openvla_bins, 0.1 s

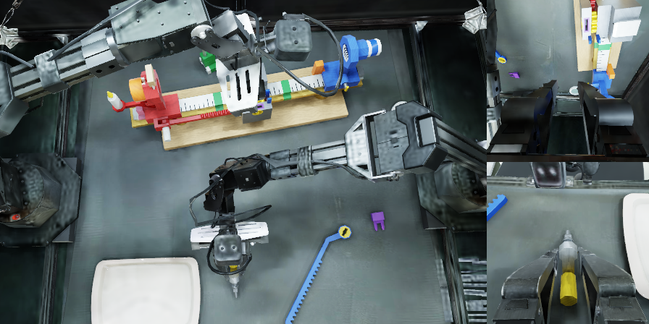R -20 230 815, 7 93 35, -100 8 -2, 20. L 25 -124 666, 39 21 90, -9 -96 26, 20. Camera 885, 0 -27 -96

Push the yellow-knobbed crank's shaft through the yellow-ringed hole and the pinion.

128 126 120 129 127 128 0 128 128 128 128 128 128 79
